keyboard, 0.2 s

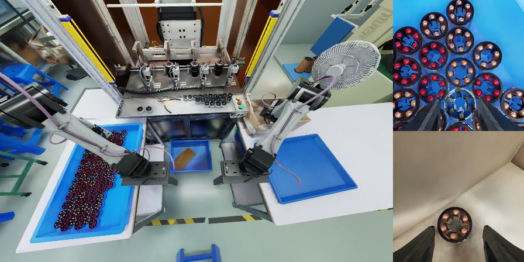R 536 663 515, 37 66 65, 86 1 -50, 46. L -590 644 286, -50 83 23, 42 0 91, 34. Camera 565, 1 88 47, 100 -1 0

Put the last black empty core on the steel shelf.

R> f5 w1 x1 L> d2 f6 x1
